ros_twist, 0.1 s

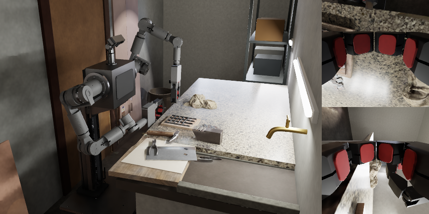R 237 296 36, 7 100 0, 1 0 100, 1. L 332 299 59, 3 -15 -99, -8 99 -15, 0. Camera 936 -1679 798, -32 88 -34, 94 34 0

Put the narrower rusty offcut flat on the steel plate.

right_twist: {linear: {x: 0.004, y: 0.000, z: -0.015}, angular: {x: 0.00, y: 0.00, z: 0.00}}
right_gripper: {position: 0.000}
left_twist: {linear: {x: -0.001, y: -0.003, z: -0.009}, angular: {x: 0.00, y: 0.03, z: 0.00}}
left_gripper: {position: 0.000}
